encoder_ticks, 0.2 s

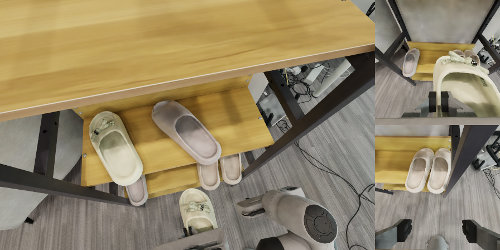R joints 2 -58 -1 -144 0 102 43, 298 -244 510, 28 2 -96, 6 -100 -1, 72. L joints -9 -61 -25 -136 -6 112 15, 254 26 590, 60 -1 -80, 3 -100 4, 7. Camera 290 12 1216, 44 -9 -89, -22 -98 -1
2067,1393,2041,413,2052,3214,2535,72,1942,1356,1769,500,1984,3320,2214,7

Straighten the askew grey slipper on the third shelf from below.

2077,1393,2043,459,2061,3198,2529,66,1931,1345,1762,442,1975,3351,2211,0
